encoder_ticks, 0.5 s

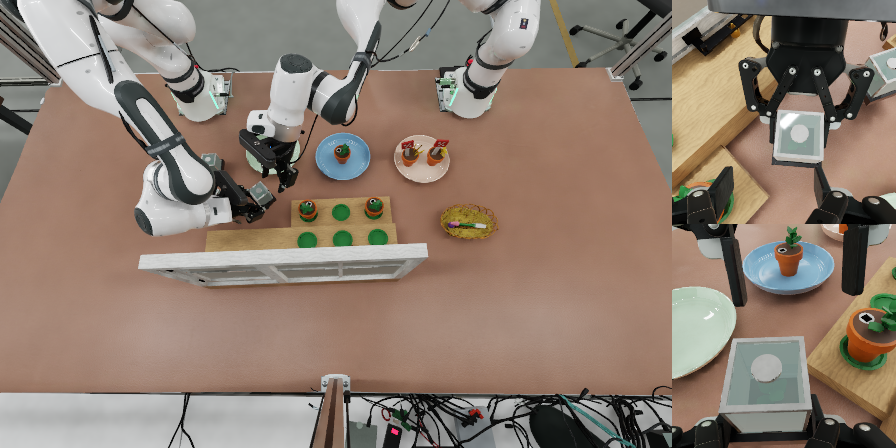R joints 4 29 14 -115 39 116 -140, 440 -230 91, -47 55 -70, 76 65 0, 61. L joints 73 -63 -117 -84 -64 138 12, 419 -177 167, 34 -32 -88, -70 -72 -1, 70. Camera 823 26 935, -33 -2 -94, 0 100 -2
2092,2376,2203,737,2497,3370,459,61,2881,1328,721,1092,1324,3618,2189,70

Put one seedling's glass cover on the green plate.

2091,2377,2205,737,2497,3372,459,46,2962,1280,666,1210,1304,3639,2229,70
